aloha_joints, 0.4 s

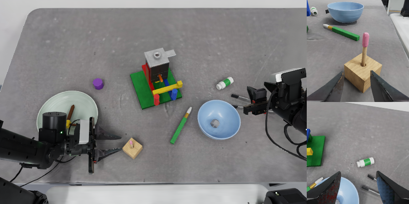R joints 5 44 42 -29 -10 -5, 287 -261 220, 79 20 -57, 25 -97 0, 45. L joints -6 94 13 28 70 51, 195 117 49, 10 -95 -29, -99 -12 3, 31. Camera -9 14 713, 46 -1 -89, -1 -100 0
[-0.106, 1.644, 0.229, 0.484, 1.228, 0.898, 0.37, 0.079, 0.774, 0.730, -0.510, -0.173, -0.090, 0.54]

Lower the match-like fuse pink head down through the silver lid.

[-0.152, 1.783, 0.156, 0.903, 1.273, 0.730, 0.36, 0.079, 0.774, 0.730, -0.510, -0.173, -0.090, 0.54]
